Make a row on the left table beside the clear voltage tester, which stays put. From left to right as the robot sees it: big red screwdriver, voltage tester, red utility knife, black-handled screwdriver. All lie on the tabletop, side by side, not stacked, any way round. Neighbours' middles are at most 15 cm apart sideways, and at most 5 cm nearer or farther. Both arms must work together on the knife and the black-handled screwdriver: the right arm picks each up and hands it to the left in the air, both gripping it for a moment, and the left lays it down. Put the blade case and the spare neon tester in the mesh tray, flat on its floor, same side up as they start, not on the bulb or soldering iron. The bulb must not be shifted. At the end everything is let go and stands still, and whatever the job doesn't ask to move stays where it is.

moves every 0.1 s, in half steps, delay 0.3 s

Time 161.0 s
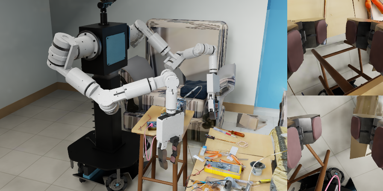C520 R527718596499600500422499438060e449631603 L607701701500590456448462423040e561628812 E500539

B500497517
B499497518
B499496522
B499496523
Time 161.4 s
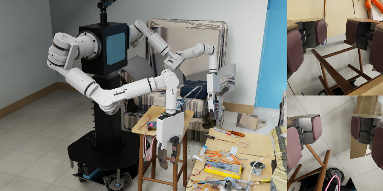C520 R528718596499600500422499437061e450631603 L607701702500590456448462423040e560628813 E500539

B498496523
B498496523
B498496524
B498496524
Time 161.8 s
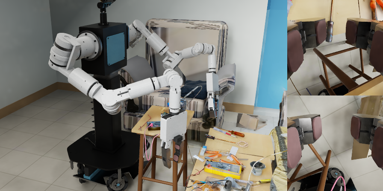C520 R532718599499600500424499435062e455631603 L608701708502590456451462421040e557628816 E500539

B498496524
B498496524
B498496524
B498496524
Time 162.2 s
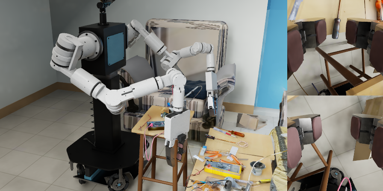C520 R537718603499600500427499432063e459631603 L608701715503590456455462419040e553628821 E500539

B498496523
B498496523
B498496524
B498496524
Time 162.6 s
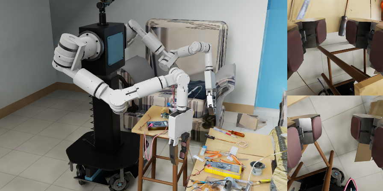C520 R542718607499600500430499429063e464631604 L609701721505590457458462417040e549628825 E500539

B498496524
B498496524
B498496524
B498496523
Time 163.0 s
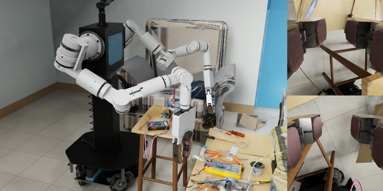C520 R546718610499600500433499426063e469631605 L608701728507590457461462416040e545628829 E500539

B498496523
B498496524
B498496524
B498496524
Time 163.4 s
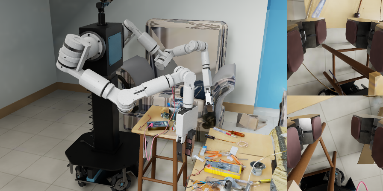C520 R551718614499600500436499423063e474631605 L608701734508590457465462414040e540628833 E500539

B498496524
B498496524
B498496523
B498496523
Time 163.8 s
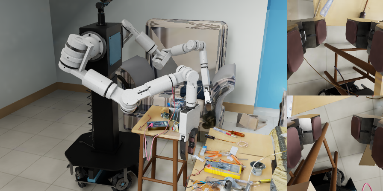C520 R555718619499600500439499421064e478631607 L607701740510590457468462413040e536628836 E500539

B498496524
B498496524
B498496524
B498496524
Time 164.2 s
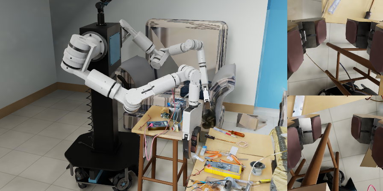C520 R559718623499600500442499418063e483631608 L607701746512590458472462412040e531628839 E500539

B498496524
B498496523
B498496524
B498496524
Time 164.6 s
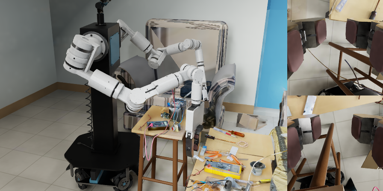C520 R563718627499600500446499416063e487631609 L605701753514590458475462411040e526628842 E500539

B498496523
B498496524
B498496524
B498496524
